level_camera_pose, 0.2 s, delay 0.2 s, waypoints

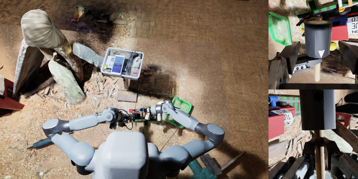R -1 1264 354, -89 45 9, -45 -87 -20, 14. L -32 1248 298, 46 87 20, -87 38 32, 62. Camera 1568, 0 92 40, 100 0 0
R500816338411545509455413480014 L492812324546587520413538532062

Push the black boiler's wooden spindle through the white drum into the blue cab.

R500816339411545508454413480000 L490808323547587518413541528069
